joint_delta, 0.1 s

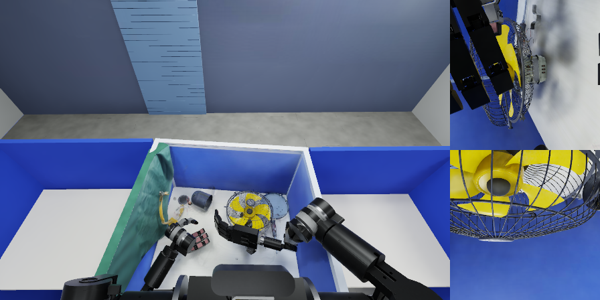R joints -24 118 62 61 -37 -87 -56, 471 -34 180, 23 40 -89, 72 55 43, 117, tips -38 83 169, 69 209 225, 65 236 201, 63 256 169. L joints 69 106 -61 -84 3 102 -150, 469 211 149, 92 1 -40, 31 61 73, 82, tips -28 -95 160, -3 -182 188, -10 -205 163, -12 -221 133. Camera -48 48 1421, 66 1 -75, 1 -100 -1

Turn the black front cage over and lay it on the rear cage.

R503505488492481522515499t500500500i500500500m499500500r499500500 L500500500500500500500499t500500500i500500500m500500500
